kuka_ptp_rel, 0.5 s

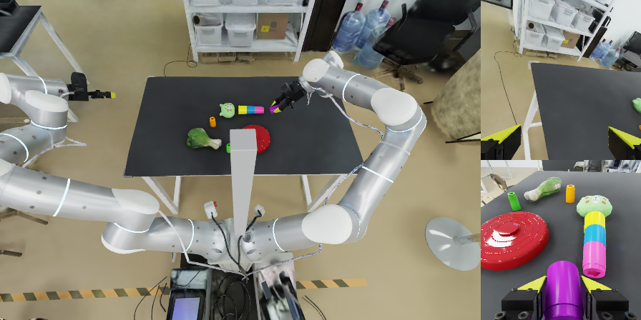R joints 6 -42 -5 82 5 24 -96, 670 -223 73, -19 70 -69, 97 24 -3, 33. L joints 45 1 -16 111 -16 53 65, 618 595 216, 57 -49 -66, -32 -87 37, 85. Camera -182 -13 1023, 49 -2 -87, -1 -100 1

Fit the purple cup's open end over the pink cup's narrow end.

R: PTP_REL {A1 -10.68, A2 -10.29, A3 6.70, A4 -16.39, A5 8.50, A6 -10.17, A7 -8.23}
R: GRIP(0.0)
